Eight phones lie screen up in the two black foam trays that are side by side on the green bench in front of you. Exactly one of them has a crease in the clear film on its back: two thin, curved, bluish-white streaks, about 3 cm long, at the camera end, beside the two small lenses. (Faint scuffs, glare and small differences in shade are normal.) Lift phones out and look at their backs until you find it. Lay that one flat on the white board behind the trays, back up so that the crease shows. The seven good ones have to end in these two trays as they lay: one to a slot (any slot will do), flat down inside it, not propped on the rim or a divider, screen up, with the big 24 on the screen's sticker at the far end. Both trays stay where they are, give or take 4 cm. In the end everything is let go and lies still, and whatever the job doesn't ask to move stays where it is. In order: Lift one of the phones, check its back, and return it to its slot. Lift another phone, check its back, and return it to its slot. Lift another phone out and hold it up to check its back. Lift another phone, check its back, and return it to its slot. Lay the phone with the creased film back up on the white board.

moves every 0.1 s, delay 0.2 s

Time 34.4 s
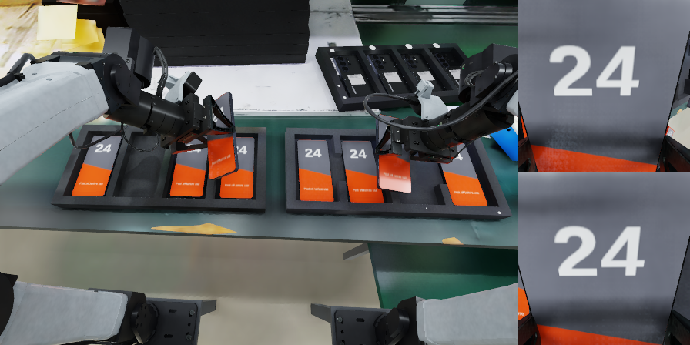C565 R575620318480596520597522494078 L479604323567572518573432498078

R534526498497498484490 L521479502499499480490
R520516498497498490490 L523480507500499478490
R512504500499499493490 L524481509501499477490
R509498501500500495490 L524483509501499477490
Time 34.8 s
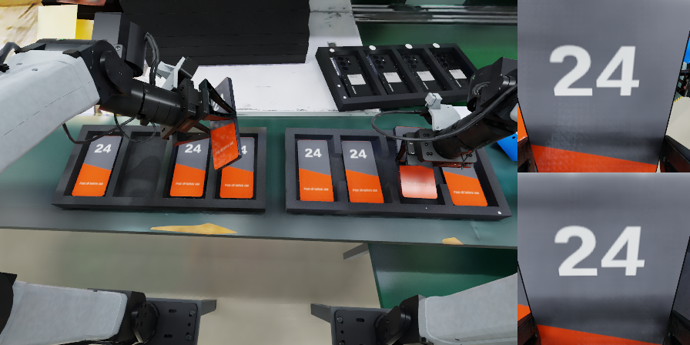C565 R588628316496599516600505496078 L482597325575563520564424499078

R507504500499501496490 L525484509501499477490
R506510498499501496490 L526483510501499477490
R505514493498501497490 L526481511502499477490
R503517487497501498490 L524479512503499477490
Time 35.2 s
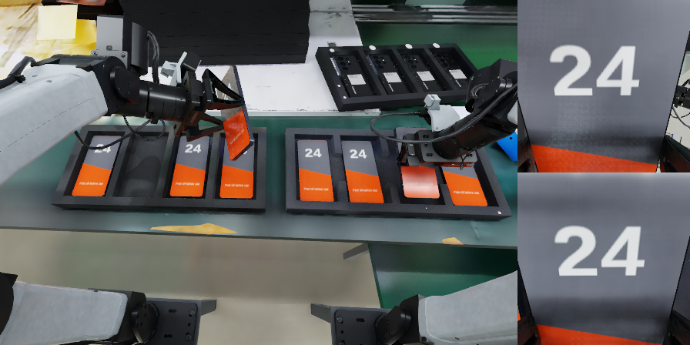C565 R590629317499599517600502498078 L487594329584548523549413502078

R503514487496501498490 L524478513504500477490
R504509490496501498490 L523478513505500477490
R504508494493501498490 L523477514505500477490
R503511493489501498490 L522476513506499478490
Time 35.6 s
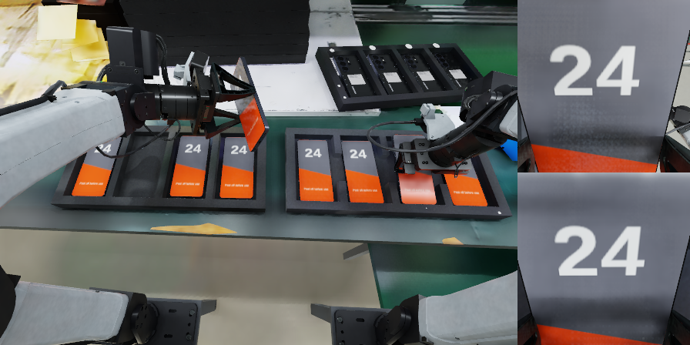C565 R590633315499599516600501498078 L494592332591532526532405504078

R503513494486501499490 L521473513507499478490
R502512495485501499490 L521471512508499478490
R502508495487501498490 L520469512509498478490
R500508494489501498490 L519469511509498478490
